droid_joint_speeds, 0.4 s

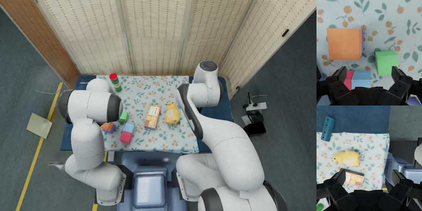R joints -1 -41 1 -153 -1 112 45, 329 -256 505, -1 -3 -100, -100 -1 1, 85. L joints -24 24 20 -147 -41 167 -83, 427 282 184, 2 0 -100, 96 -28 2, 85. Camera -92 -26 1340, 45 -3 -89, -4 -100 1

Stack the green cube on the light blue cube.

[0.00, 0.00, 0.00, 0.00, 0.00, 0.00, 0.00, 0.00, 0.06, 0.29, -0.20, 0.30, -0.10, 0.04, -0.16, 0.00]
